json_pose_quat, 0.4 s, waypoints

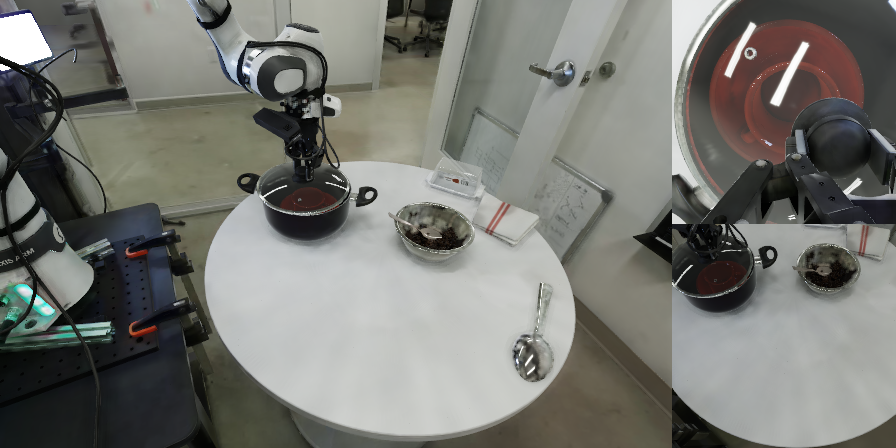R 553 179 154, -2 3 -100, -30 95 3, 45. Camera 259 -576 649, 36 68 -64, 90 -44 3
{"arm": {"position": [0.553, 0.179, 0.154], "rotation": [0.009, 0.154, -0.988, -0.016], "gripper": 0.045}}

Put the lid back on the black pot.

{"arm": {"position": [0.559, 0.175, 0.162], "rotation": [0.003, 0.148, -0.989, -0.002], "gripper": 0.005}}
